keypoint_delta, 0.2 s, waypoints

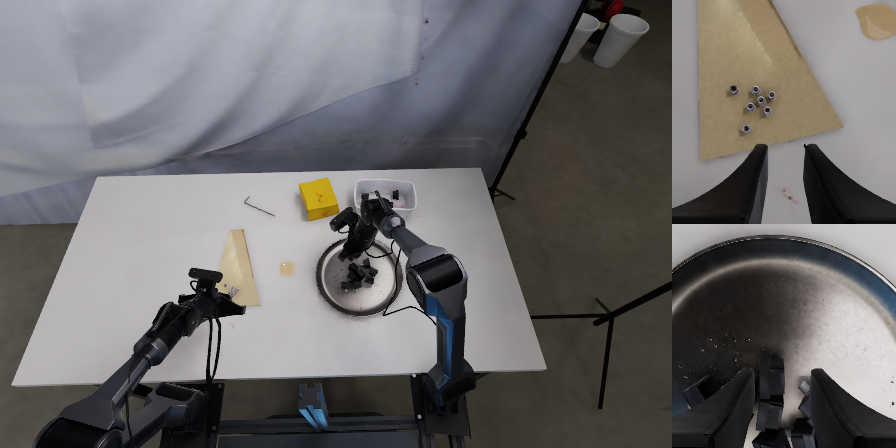R 50 952 501, -19 98 0, 68 14 72, 32. L -296 909 342, 10 85 51, 98 -1 -19, 20. Camera 1026, 0 85 53, 100 0 0

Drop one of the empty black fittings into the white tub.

R498502495501499498494500491 L500499500505499501496499503
